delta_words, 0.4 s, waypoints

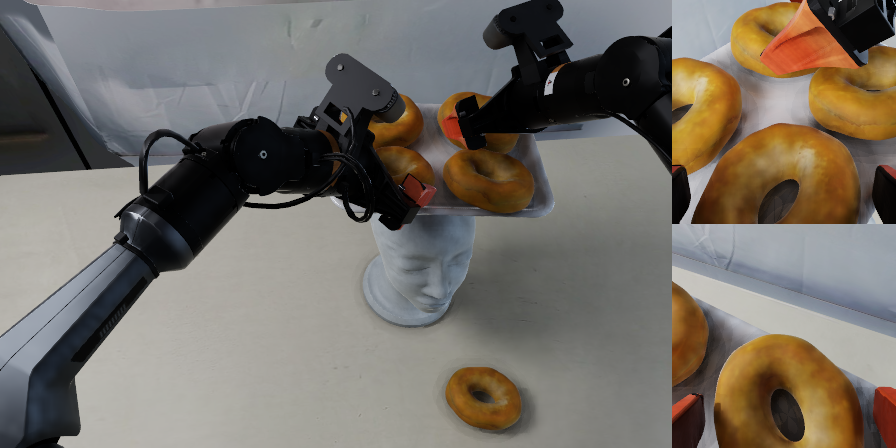R 183 405 482, -33 71 62, 88 -1 47, 99. L 59 404 390, 62 58 53, 65 0 -76, 99. Camera 727, 0 79 61, 100 0 0

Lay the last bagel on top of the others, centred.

R right 7 up 27 near 13 tipaway 0 open 1 L left 3 up 40 near 38 tipaway 3 cw 1 open 1
